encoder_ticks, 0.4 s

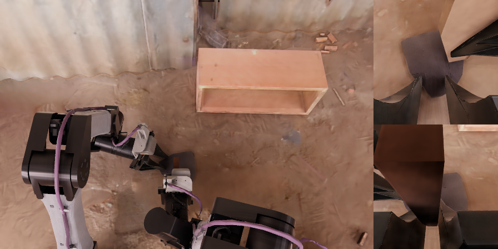R joints 71 112 27 58 68 26, 247 26 39, 99 2 -17, 2 -100 -2, 13. L joints -4 122 64 -52 71 113, 286 62 19, -17 -94 -30, -98 18 -1, 31. Camera -1 6 864, 43 -1 -90, 0 -100 1
2855,3321,2357,2710,2822,2341,13,2005,3439,2773,1451,2860,3328,31

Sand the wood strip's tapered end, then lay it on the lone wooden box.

2798,3350,2373,2760,2782,2287,0,2002,3454,2758,1457,2790,3320,31
